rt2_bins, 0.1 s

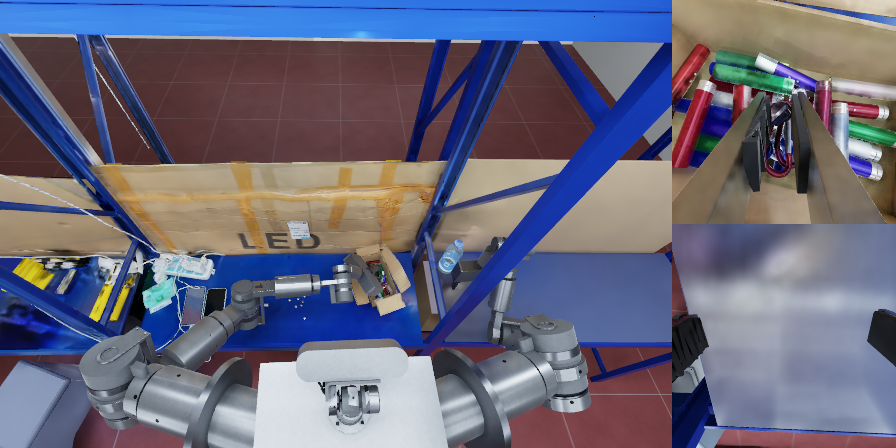R 408 -523 75, -2 1 -100, 2 -100 -1, 96. L 467 -173 54, 27 -52 -81, -88 -47 0, 12. Camera -128 36 1299, 57 -4 -82, -4 -100 1

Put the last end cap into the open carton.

0 128 128 128 128 128 128 0 129 128 128 128 128 128 182
